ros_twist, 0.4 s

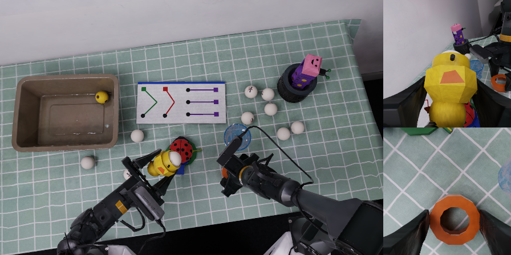R 195 -124 27, 19 17 -97, 67 -74 0, 61. L 226 61 201, 55 -82 -16, -81 -47 -36, 58. Camera 123 6 1002, 22 -3 -97, -14 -99 0

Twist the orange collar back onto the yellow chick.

right_twist: {linear: {x: 0.006, y: 0.010, z: 0.142}, angular: {x: 0.15, y: 0.10, z: 0.00}}
right_gripper: {position: 0.050}
left_twist: {linear: {x: 0.000, y: 0.000, z: 0.000}, angular: {x: 0.00, y: 0.00, z: 0.00}}
left_gripper: {position: 0.048}
